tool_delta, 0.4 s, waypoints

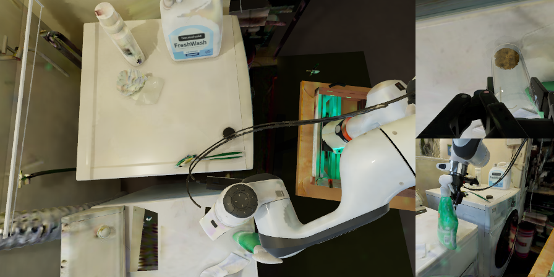R 58 745 -160, -2 96 -28, 99 -1 -12, 48. Camera 836, 0 99 17, 100 0 0

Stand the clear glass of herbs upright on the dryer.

R494497504500499500460
